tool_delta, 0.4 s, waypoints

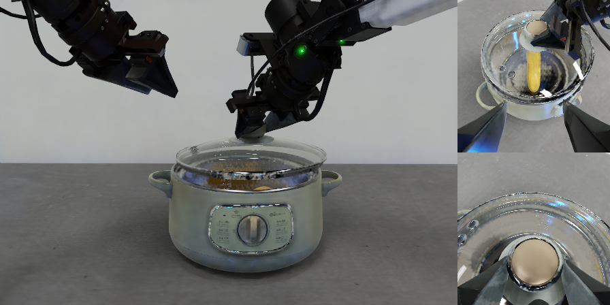R 38 137 690, -41 69 60, 83 0 56, 46. L -91 60 572, 53 65 55, 72 -1 -69, 51. Camera 334, 0 24 97, 100 0 0

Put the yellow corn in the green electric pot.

R487497512500501500455 L499500500500500500501
